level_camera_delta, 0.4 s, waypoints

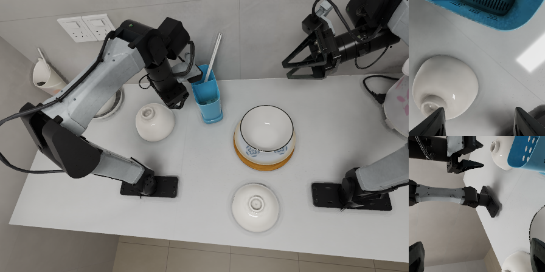R 132 423 342, -94 35 -8, 30 89 33, 88. L -179 531 362, -5 99 10, 58 11 -80, 55. Camera 727, -15 90 40, 99 16 0

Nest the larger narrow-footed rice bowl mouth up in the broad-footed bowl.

R500500500 L386519523490474495501
